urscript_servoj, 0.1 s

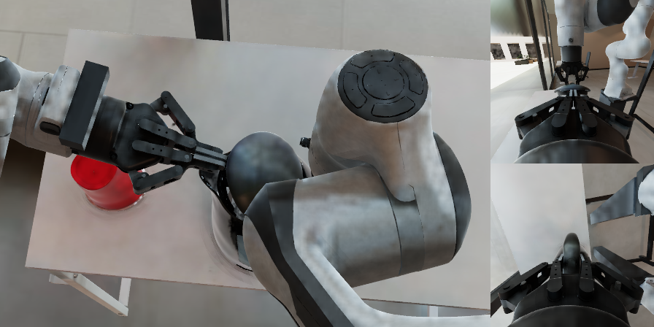R joints 6 -18 18 -153 7 135 73, 366 -94 206, 0 -1 -100, -99 16 0, 31. L joints 11 7 -3 -142 -71 89 107, 389 59 255, -17 -98 -15, -98 17 -3, 1. Camera 133 -3 1019, 32 3 -95, 8 -100 0
servoj([0.1001, -0.3122, 0.3200, -2.6695, 0.1236, 2.3628, 1.2661]) # right
rq_move(161) # right
servoj([0.1896, 0.1274, -0.0550, -2.4738, -1.2341, 1.5537, 1.8656]) # left
rq_move(251) # left

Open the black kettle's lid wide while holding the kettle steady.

servoj([0.1113, -0.3137, 0.3234, -2.6746, 0.1364, 2.3699, 1.2610]) # right
rq_move(183) # right
servoj([0.1604, 0.0611, -0.0822, -2.5241, -1.3013, 1.5719, 1.8143]) # left
rq_move(254) # left
